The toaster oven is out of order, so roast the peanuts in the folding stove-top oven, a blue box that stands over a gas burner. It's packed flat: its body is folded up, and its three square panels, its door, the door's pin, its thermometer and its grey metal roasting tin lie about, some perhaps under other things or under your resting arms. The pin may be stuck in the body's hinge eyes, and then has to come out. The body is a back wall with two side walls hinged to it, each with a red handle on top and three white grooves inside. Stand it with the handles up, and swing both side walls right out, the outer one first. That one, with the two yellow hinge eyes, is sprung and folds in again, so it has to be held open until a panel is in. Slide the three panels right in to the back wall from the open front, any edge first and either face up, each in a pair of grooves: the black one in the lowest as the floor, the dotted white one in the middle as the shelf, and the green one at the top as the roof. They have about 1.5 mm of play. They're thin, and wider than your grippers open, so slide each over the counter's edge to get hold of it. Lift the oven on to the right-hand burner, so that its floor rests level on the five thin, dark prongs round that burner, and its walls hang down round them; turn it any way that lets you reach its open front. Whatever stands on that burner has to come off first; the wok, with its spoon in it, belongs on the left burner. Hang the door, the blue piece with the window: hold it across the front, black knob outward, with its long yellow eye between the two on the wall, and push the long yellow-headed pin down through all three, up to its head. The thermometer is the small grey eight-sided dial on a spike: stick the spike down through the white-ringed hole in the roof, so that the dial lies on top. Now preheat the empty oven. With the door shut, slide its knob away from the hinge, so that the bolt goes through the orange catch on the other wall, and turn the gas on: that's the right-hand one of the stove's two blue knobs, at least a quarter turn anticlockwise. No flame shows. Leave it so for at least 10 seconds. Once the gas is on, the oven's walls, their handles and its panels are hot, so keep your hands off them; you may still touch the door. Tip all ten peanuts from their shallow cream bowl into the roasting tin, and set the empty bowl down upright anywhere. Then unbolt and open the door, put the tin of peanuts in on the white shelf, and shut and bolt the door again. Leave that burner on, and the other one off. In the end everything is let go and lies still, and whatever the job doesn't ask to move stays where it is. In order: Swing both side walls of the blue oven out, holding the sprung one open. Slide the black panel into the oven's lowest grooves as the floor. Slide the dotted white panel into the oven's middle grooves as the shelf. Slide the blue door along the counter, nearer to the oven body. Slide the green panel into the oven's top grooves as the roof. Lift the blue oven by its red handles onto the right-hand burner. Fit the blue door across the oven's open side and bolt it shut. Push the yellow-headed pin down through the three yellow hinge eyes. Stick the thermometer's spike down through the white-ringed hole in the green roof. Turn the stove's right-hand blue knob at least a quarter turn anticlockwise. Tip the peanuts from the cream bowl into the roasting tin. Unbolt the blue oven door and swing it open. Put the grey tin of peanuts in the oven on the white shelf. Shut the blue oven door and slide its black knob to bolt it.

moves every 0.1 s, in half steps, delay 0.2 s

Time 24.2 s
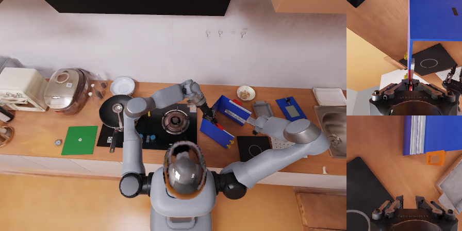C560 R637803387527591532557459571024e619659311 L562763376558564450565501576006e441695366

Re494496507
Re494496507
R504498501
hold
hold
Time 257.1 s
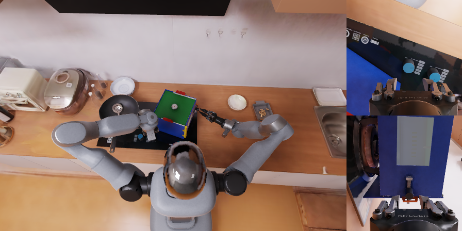C560 R536782418417499556501400500040e620701342 L454775369495598521404501473053e390656316

R482500514
R490500507
hold
R501502502500500500461
R501502502500500500461
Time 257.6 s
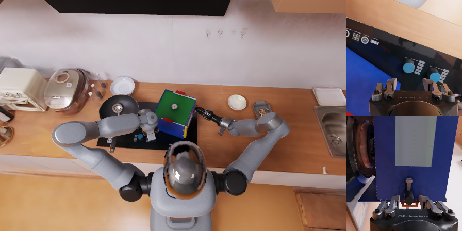C560 R532782421417499555501400500040e617702344 L454775369495598521404501473053e390656316

R500500500500500500473
R500500500500500500484
R500500500500500500484
R500500500500500500484
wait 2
R495500495
R495500488
R494500486
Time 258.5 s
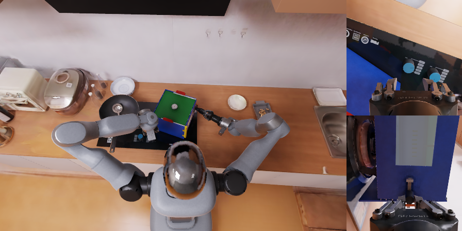C560 R532782421417499555501400500017e617702344 L454775369495598521404501473053e390656316

R496500491
R496500491
R496500491
R495500488
R497500489
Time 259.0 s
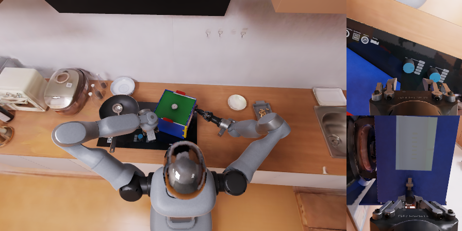C560 R531782419417499555501400500017e617702344 L454775369495598521404501473053e390656316

R498500493
hold
hold
hold
R515500490502500501490
R532500482504502499490
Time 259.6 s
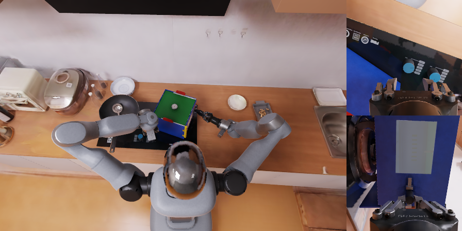C560 R530782418417499555501400500017e619701342 L454775369495598521404501473053e390656316

R549504472505504495490
R557504466506504493490
R559504458504506493490
R559504454504506493490
R538504467503504497490e531500455
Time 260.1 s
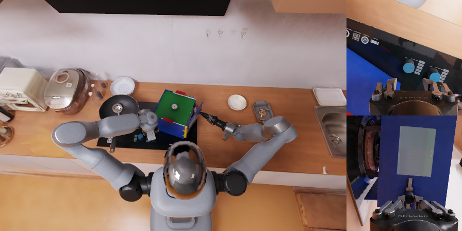C560 R541782410418499557497400494018e624700336 L454775369495598521404501473053e390656316

R535504464502504494490e532498451
R540502453502506492490
R531504463500504494490
R526504459500504494490
R530504446501504490490
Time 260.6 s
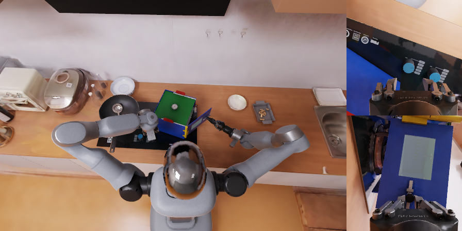C560 R551782400420501560492401492018e632697323 L454775369495598521404501473053e390656316

R524504457497504495490
R519502455497504495490
R521504441499506489490
R515504454498504493490
R509502453495504495490
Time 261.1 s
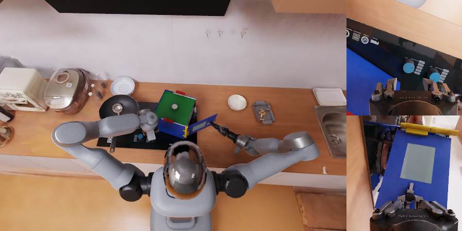C560 R556783389422506563485401492018e635693314 L454775369495598521404501473053e390656316

R509502438494504490490
R506504450493502494490
R499502450493502494490
R499504435492504492490
R498504449491504493490
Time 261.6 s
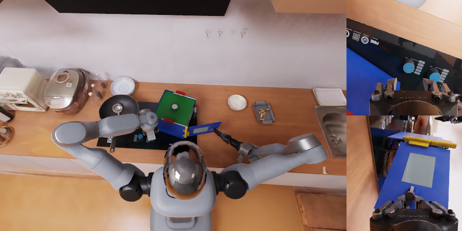C560 R559783376425513565479402496018e635685309 L454775369495598521404501473053e390656316

R493504450491504493490
R489504437490504493490
R489504449491504495490
R484502452490504497490
R479502440487504494490
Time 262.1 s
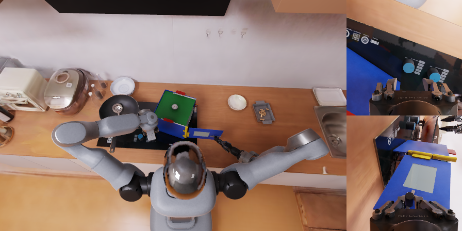C560 R557783362429522567473404503019e631677311 L454775369495598521404501473053e390656316

R477502442487504496490
R479502455488504497490e495488496
R488502476494502498516e500494492
R496500493498502501516
R500502500500500500514
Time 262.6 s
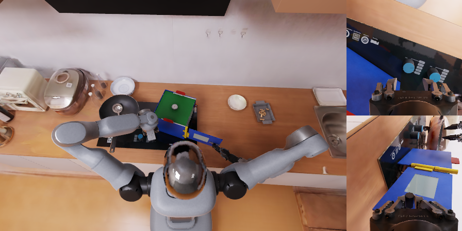C560 R552784350432530567470405512020e628673312 L454775369495598521404501473053e390656316

R502502501500500500505
hold
hold
hold
hold
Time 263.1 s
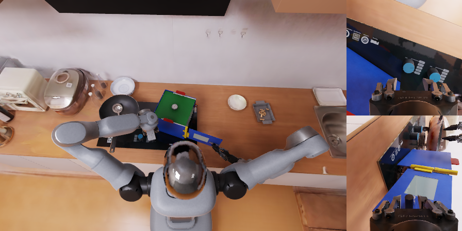C560 R552784350432530567470405512034e628673312 L454775369495598521404501473053e390656316

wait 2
R520490481
R540480459
R553484451
R535492472e497478474
R536496489495504496484e495472465
R549486497497506497484
R564492510491510493489
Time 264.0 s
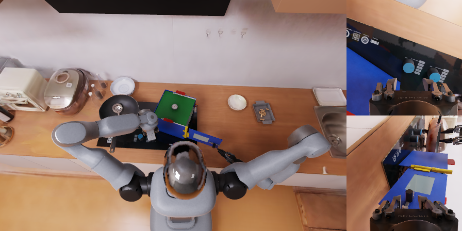C560 R561780343433531567471405514029e625667310 L454775369495598521404501473053e390656316

R568498525488514492500
R559494527489510495500e477458471
R559494527489510495500e481460464
R567492535491514493500
R567494533490514493500
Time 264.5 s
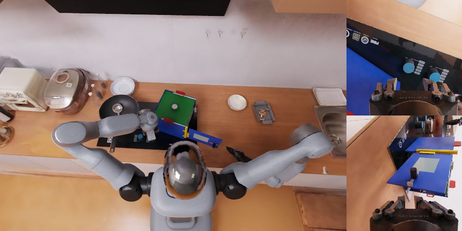C560 R577778347441540570470409527018e619658307 L454775369495598521404501473053e390656316

R544498521493508494500
R544496521493506494500e485478481
R556496528489512495500e480474482
R569492536490514493500
R544496523493506496500
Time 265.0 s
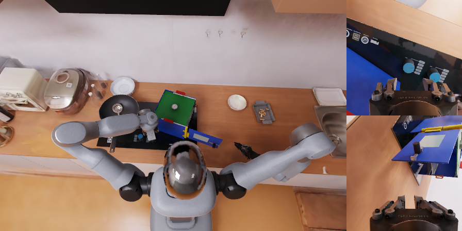C560 R592778355451549572470413539018e614651305 L454775369495598521404501473053e390656316

R544498523493506496500
R559502527489512495500
R568502531488512492500
R544502521491508495500
R542504522491508495500
